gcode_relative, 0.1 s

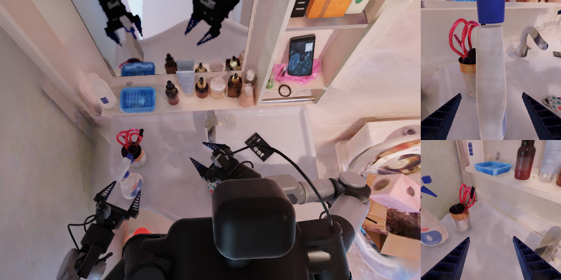R 334 77 202, 64 73 -24, 75 -66 -1, 67. L 248 340 100, 89 -43 -13, -44 -90 -2, 94. Camera 13 59 1214, 33 -2 -94, -6 -100 0

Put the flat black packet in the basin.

T1 G91 G1 X0.0 Y0.0 Z0.0 A0.0 B0.0 C0.0 S67.8
T2 G91 G1 X-11.7 Y5.8 Z11.0 A0.0 B0.0 C0.0 S94.8
